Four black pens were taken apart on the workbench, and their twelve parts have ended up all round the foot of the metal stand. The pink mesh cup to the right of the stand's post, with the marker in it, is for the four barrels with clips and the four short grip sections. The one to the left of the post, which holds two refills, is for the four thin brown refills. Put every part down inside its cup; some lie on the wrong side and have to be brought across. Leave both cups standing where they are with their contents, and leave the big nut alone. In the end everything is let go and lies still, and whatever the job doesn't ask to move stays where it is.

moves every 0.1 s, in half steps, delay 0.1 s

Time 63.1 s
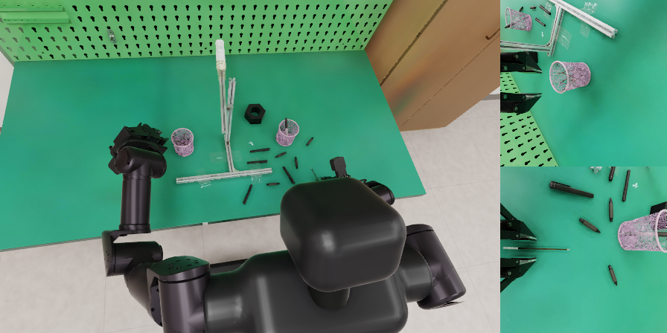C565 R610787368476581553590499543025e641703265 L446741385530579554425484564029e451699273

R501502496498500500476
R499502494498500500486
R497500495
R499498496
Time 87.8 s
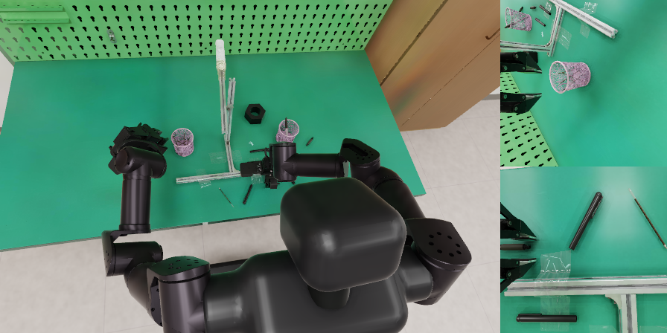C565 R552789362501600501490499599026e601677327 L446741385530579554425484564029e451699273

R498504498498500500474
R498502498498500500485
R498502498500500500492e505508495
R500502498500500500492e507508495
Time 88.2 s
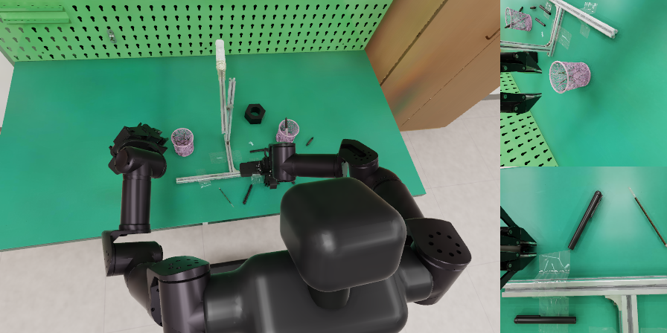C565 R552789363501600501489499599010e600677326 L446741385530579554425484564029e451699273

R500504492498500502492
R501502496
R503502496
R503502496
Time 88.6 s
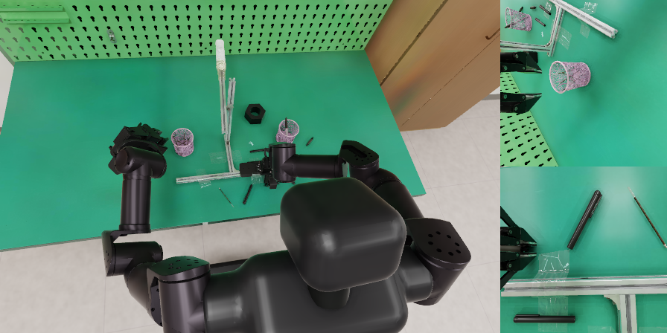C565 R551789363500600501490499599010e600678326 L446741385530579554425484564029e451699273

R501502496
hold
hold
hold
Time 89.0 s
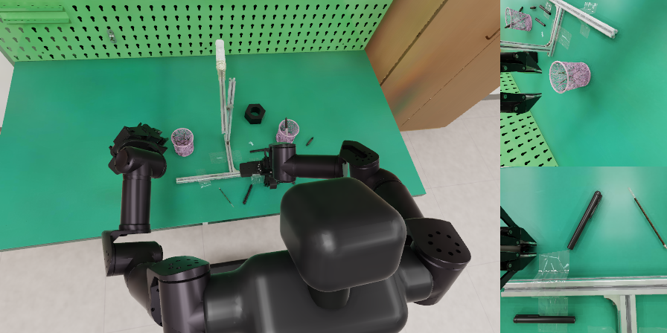C565 R551789362500600501489499599010e602677326 L446741385530579554425484564029e451699273

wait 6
R500486498500502500492
R500470498502504500492
R500436522511514506492
R500408543520526510492
R507396577528538516492
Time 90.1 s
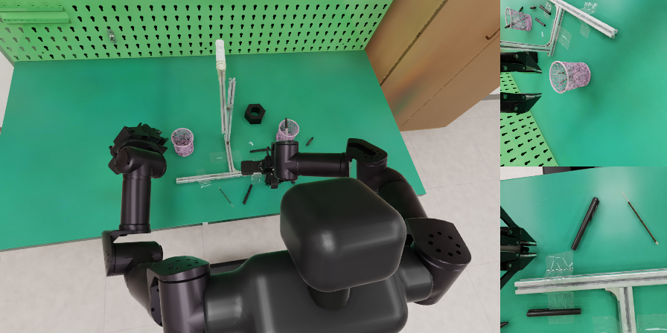C565 R553779364499600507500493600010e607676327 L446741385530579554425484564029e451699273

R509398598530546522492
R518414614530550526492
R520428616529552530492
R524442619526552534492
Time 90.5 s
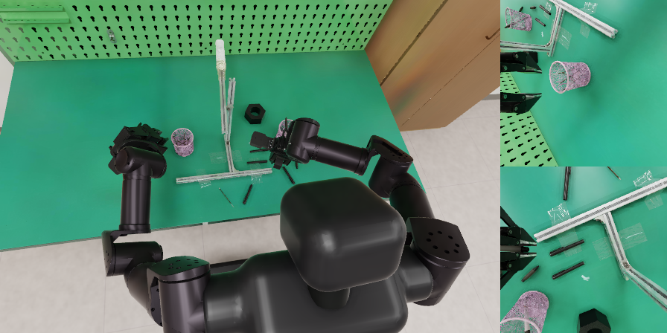C565 R554760386487594531536475590010e617676326 L446741385530579554425484564029e451699273

R524452619524548535492
R525466601520540531492
R520474583515532527492e502524482
R515486556509522518492
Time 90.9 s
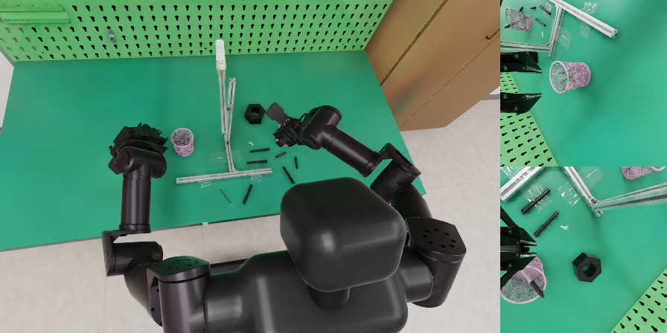C565 R558752408478584550566475571010e620679322 L446741385530579554425484564029e451699273

R508492534506514513492
R501494516505506507492
R505496507
R503496505
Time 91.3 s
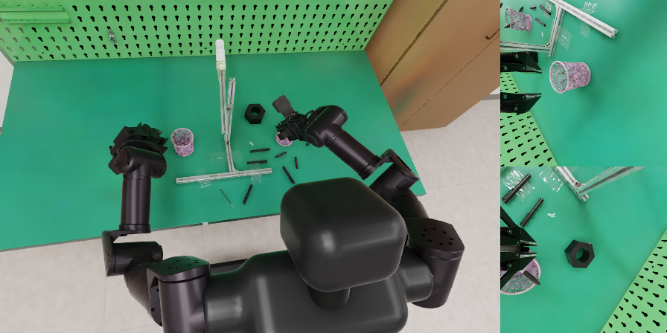C565 R559752411476581553571477567010e619682321 L446741385530579554425484564029e451699273

R503494507
R503494507
R503494507
R503496505
R501496504
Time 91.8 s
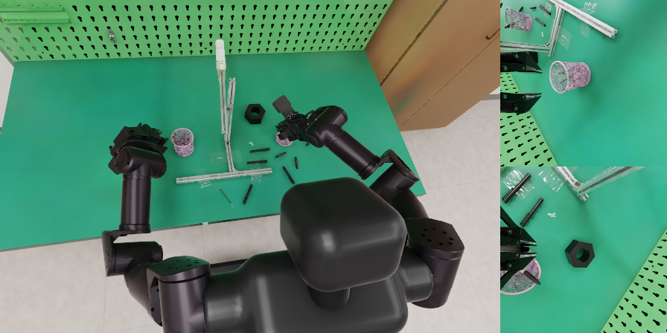C565 R559751411476581553571477566010e619682321 L446741385530579554425484564029e451699273

hold
hold
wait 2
R502500511502504502492
R504498523503508507492
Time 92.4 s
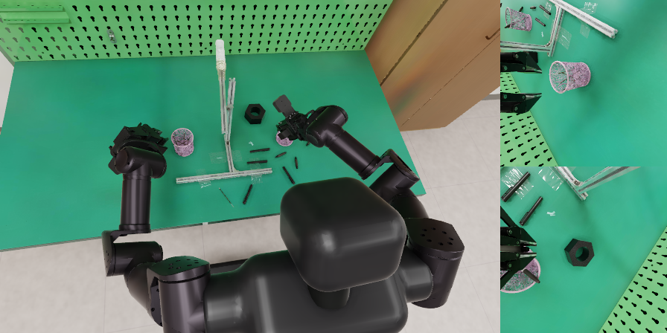C565 R559751413476581554572477565010e619682321 L446741385530579554425484564029e451699273

R508494551506516520492
R512490572511522529492
R520494573508524530492
R517498571508522530492
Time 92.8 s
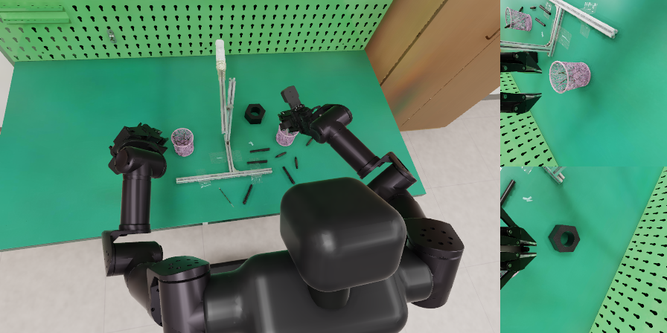C565 R562748427471571564584486553010e616682321 L446741385530579554425484564029e451699273

R515506556507518528492
R514512542505516525492
R516534503503510517492
R517556467500504508492
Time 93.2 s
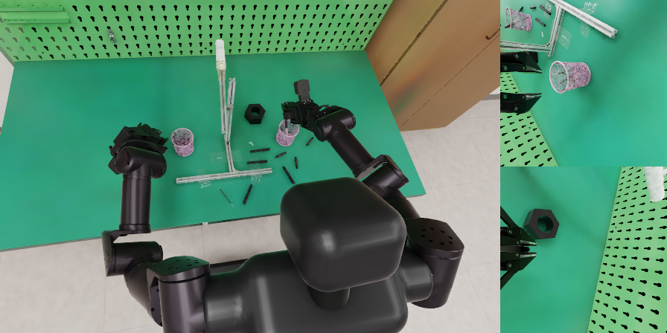C565 R565749436467562571590499543010e613684320 L446741385530579554425484564029e451699273

R522574449
R527576448
R521562455
R516552462
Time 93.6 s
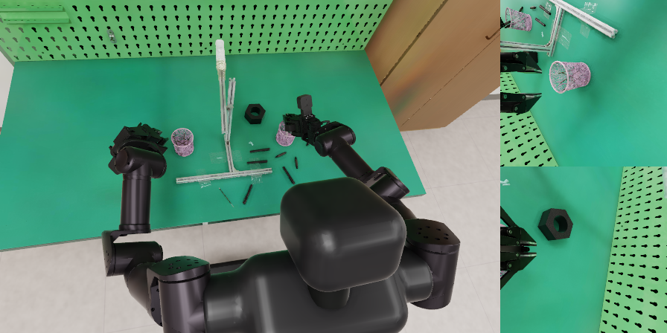C565 R569760428467562571591500543010e616690315 L446741385530579554425484564029e451699273

R509534475
R506524481
R504512491498500500514
R503506494500500500508
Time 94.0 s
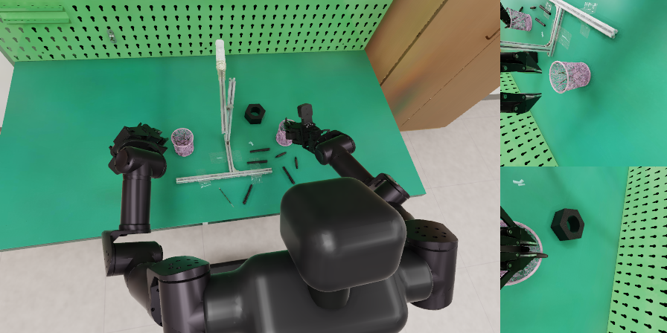C565 R571766424467562571591500542011e617692312 L446741385530579554425484564029e451699273

R500502498500500500505
hold
hold
hold
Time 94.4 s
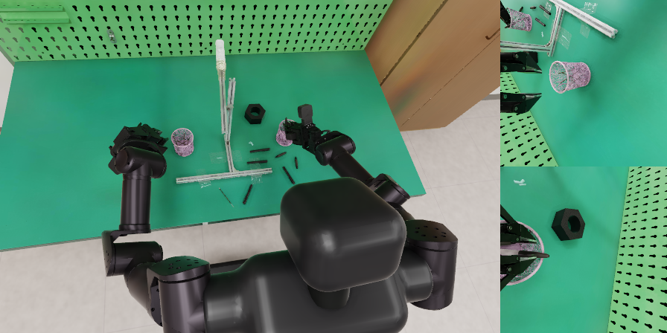C565 R571766424467562571591500542017e617692312 L446741385530579554425484564029e451699273

R496490507
R491478517
R481452533
R477434542500502500500
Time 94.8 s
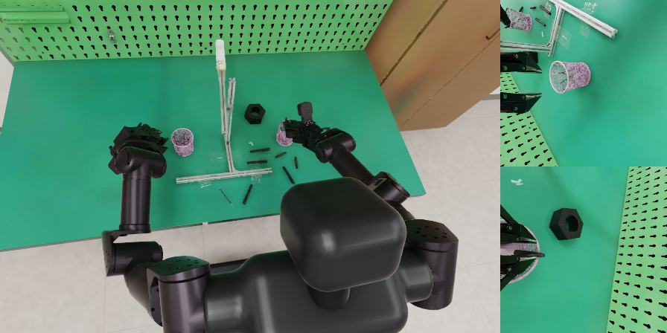C565 R570764425467563571591500542017e617691313 L446741385530579554425484564029e451699273

R489436514500508500510
R498446479500510500510
R521482425498514500507
R540506388496518499500
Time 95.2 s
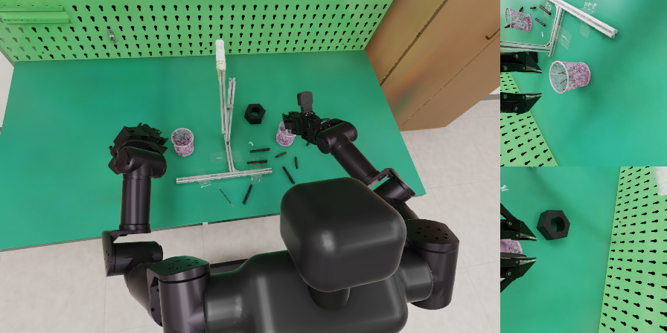C565 R570751424474563573594499534026e623691310 L446741385530579554425484564029e451699273

R548536361494518501500
R551546355494520501500
R551562355494522499500
R548570361494522499500e534534380
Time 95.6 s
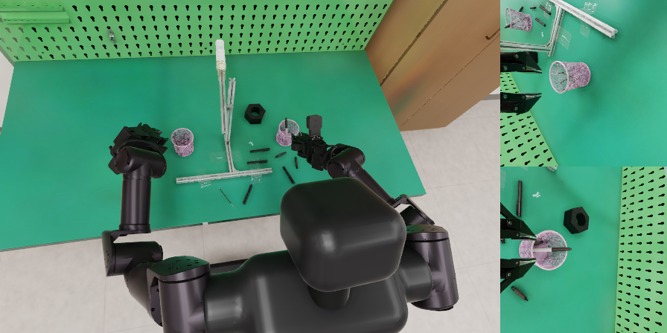C565 R580757398486564576598499519027e635699291 L446741385530579554425484564029e451699273

R538582389494518501500e511528402
R528584418496516501500
R517566456496510499500
R505550483496506501500
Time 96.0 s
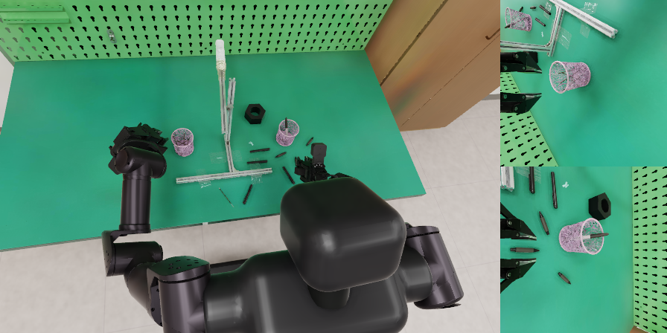C565 R587772381495566575600499508027e637703277 L446741385530579554425484564029e451699273

R500520500
R496506499
R496500501
R496500501
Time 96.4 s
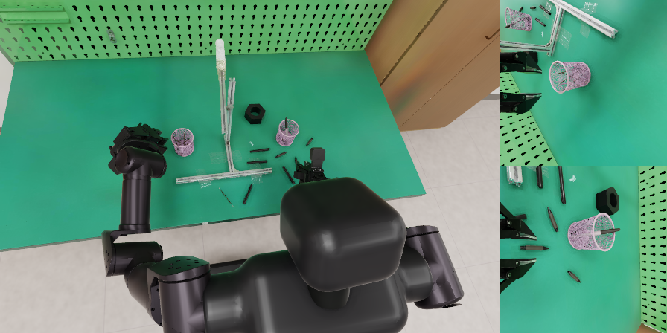C565 R587774381495566575600500506027e635704276 L446741385530579554425484564029e451699273

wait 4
R499514506
R498528512
R498540518
R498546522
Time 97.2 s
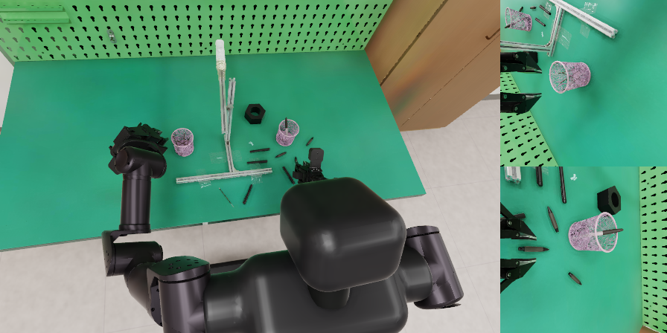C565 R586779383495566575600500507027e632705277 L446741385530579554425484564029e451699273

R498540520
R497534516
R498520512
R499512506
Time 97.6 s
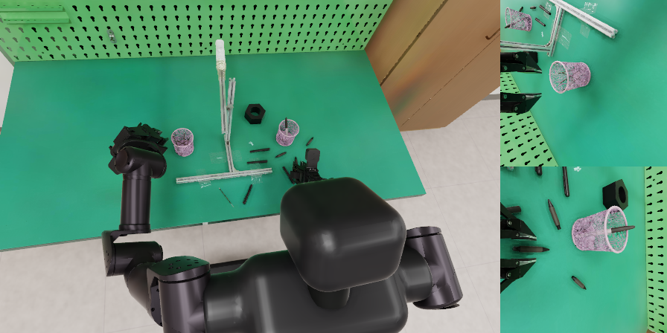C565 R586786386495567575600500506027e628707280 L446741385530579554425484564029e451699273

R499504504502500500473
R500502502502500500473
R500502498500500500485
R500502498498500500492
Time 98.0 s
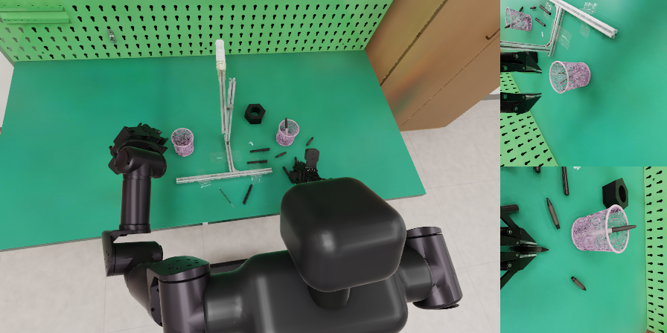C565 R586787387495566575600500506009e627707281 L446741385530579554425484564029e451699273

R500502498498500500492
R500502498500500500492
hold
hold
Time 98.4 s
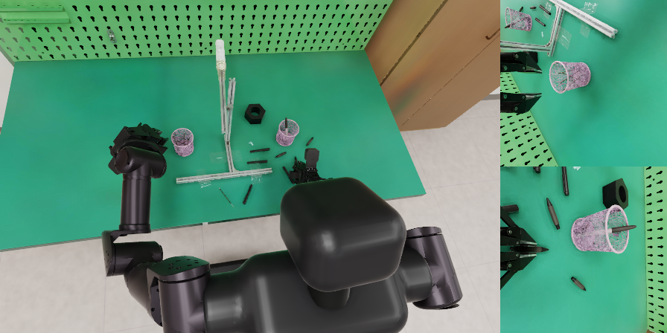C565 R586787387495566575600500506009e627707281 L446741385530579554425484564029e451699273

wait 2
R500488498498502500492
R500474498498502502492
R498446508496516520492
R499426514493530533492
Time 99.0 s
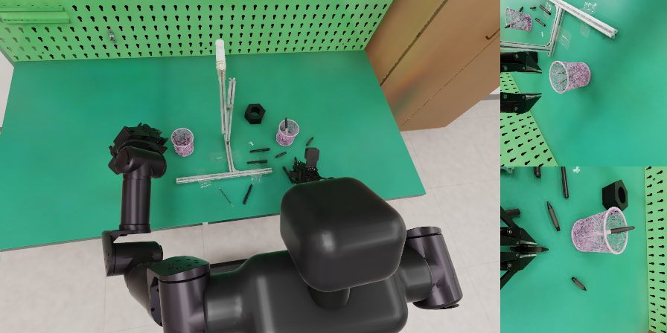C565 R585782386495568573600506501009e627707280 L446741385530579554425484564029e451699273

R491412527489546547492
R482408531485556558492
R473410544486562562492
R474420548486566562492
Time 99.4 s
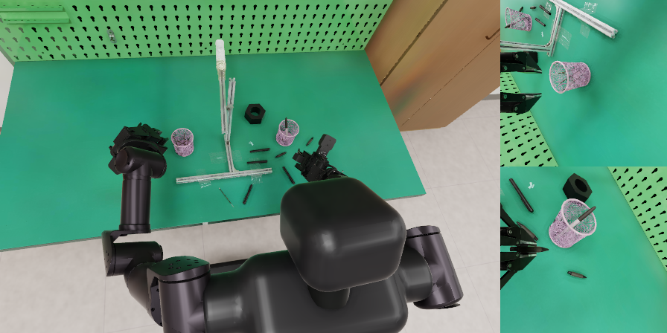C565 R583766392496575567584539462009e620709279 L446741385530579554425484564029e451699273

R467426555483568564492
R466430557484570562492e412498546
R463436562482574560492e413486558
R461442564481572557492
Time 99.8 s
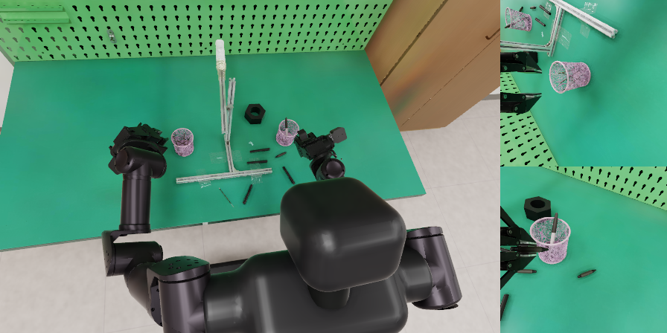C565 R579755400495580559537557427009e605710285 L446741385530579554425484564029e451699273

R456446567483574556492
R462448570482576549492
R461460572483576546492
R466464579483576544492
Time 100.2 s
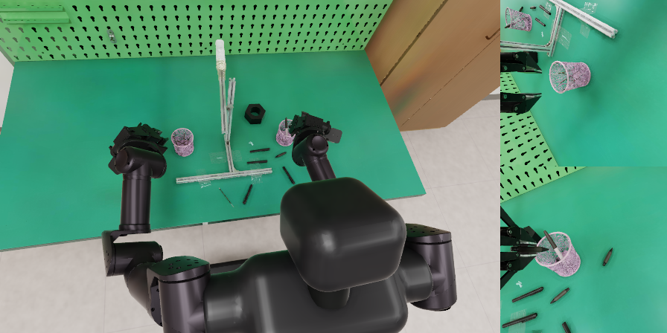C565 R570748413492587549460542419009e594699305 L446741385530579554425484564029e451699273

R484484560485562534492
R501494547489552524492
R508506524493534515492
R512502513496520507492
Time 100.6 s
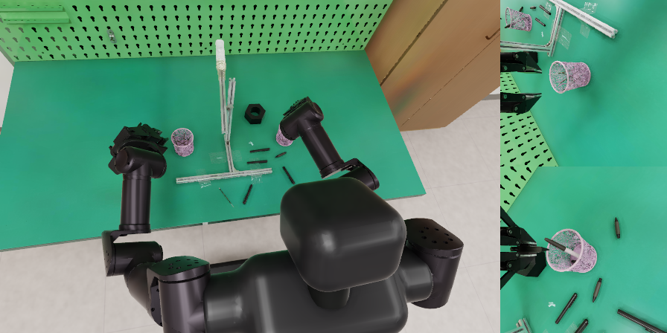C565 R568749421492590544426524437010e590684321 L446741385530579554425484564029e451699273

R507504505497510504492
R504500503
R501494504
R500494502
